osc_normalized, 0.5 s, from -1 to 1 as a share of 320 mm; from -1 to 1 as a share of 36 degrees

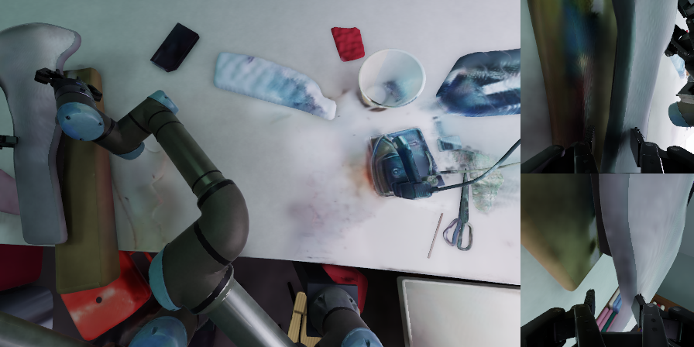R 693 612 138, 63 65 -42, -1 55 84, 43. L 486 745 135, 8 -77 -64, 9 -63 77, 41. Camera 354 -1 692, 12 3 -99, 4 -100 -2

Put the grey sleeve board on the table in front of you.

[0.056, -0.138, 0.035, -0.016, 0.037, 0.233, 0.93, 0.005, -0.231, 0.044, -0.015, 0.044, 0.233, 0.99]
